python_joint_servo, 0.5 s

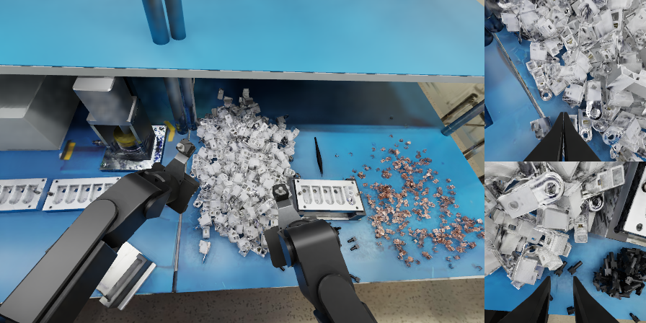R joints -36 20 34 -78 -25 -14 90, 523 -209 57, 23 -7 -97, 19 -97 12, 23. L joints 55 0 -44 35 33 -13 -42, 666 1 61, 51 -38 -77, -59 -81 0, 0. Camera 432 -68 553, 50 -10 -86, -7 -99 8
right.servo_j([-0.626, 0.350, 0.594, -1.360, -0.435, -0.241, 1.562])
right.gripper.move(0.023)
left.servo_j([0.958, -0.002, -0.760, 0.607, 0.577, -0.224, -0.742])
left.gripper.move(0.000)

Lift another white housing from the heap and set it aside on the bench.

right.servo_j([-0.799, 0.520, 0.863, -1.303, -0.644, 0.289, 1.457])
left.servo_j([0.936, -0.028, -0.756, 0.750, 0.597, -0.171, -0.830])
